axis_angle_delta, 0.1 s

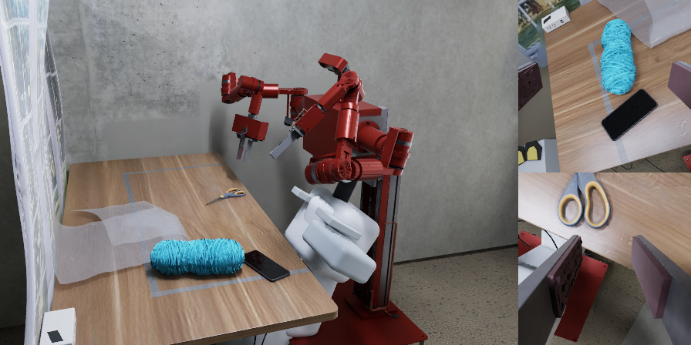R 333 -204 137, 29 9 -95, 37 -93 3, 35. L 430 402 350, 75 -3 -67, -31 -90 -32, 94. Camera 944 1676 793, -32 -88 -34, -94 34 0

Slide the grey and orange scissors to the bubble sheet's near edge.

right position: 1.0 3.3 -3.8; rotation: 0.63 0.14 -0.76 1.9; gripper: 3.4
left position: 0.0 0.0 0.0
